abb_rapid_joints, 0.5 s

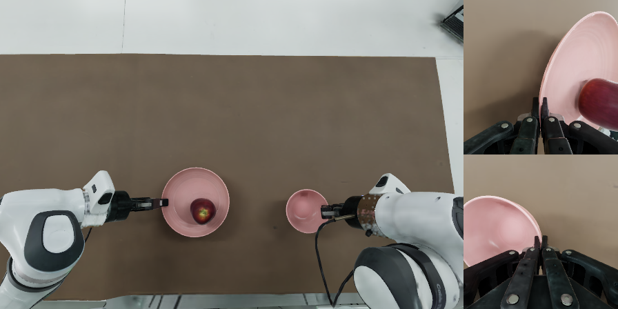R joints 13 -15 -1 -145 13 131 -1, 418 -274 99, -2 18 -98, 9 -98 -19, 4. L joints -18 -7 2 -145 -61 132 31, 433 190 71, 2 -66 -75, 4 -75 67, 4. Camera 469 5 759, 15 -2 -99, 0 -100 2
T_ROB_R: MoveAbsJ [13.0,-15.4,-1.4,-145.2,13.4,130.9,-0.9], vmax, fine, tool0;
T_ROB_R: g_MoveTo 3.8;
T_ROB_L: MoveAbsJ [-18.4,-6.8,2.0,-145.4,-61.3,132.5,30.7], vmax, fine, tool0;
T_ROB_L: g_MoveTo 4.3;

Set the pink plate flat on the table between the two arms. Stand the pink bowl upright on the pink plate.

T_ROB_R: MoveAbsJ [13.8,-13.4,-1.6,-144.4,16.0,132.3,-1.9], vmax, fine, tool0;
T_ROB_R: g_MoveTo 0.1;
T_ROB_L: MoveAbsJ [-23.9,2.0,-3.6,-138.5,-70.0,140.9,29.3], vmax, fine, tool0;
T_ROB_L: g_MoveTo 0.0;
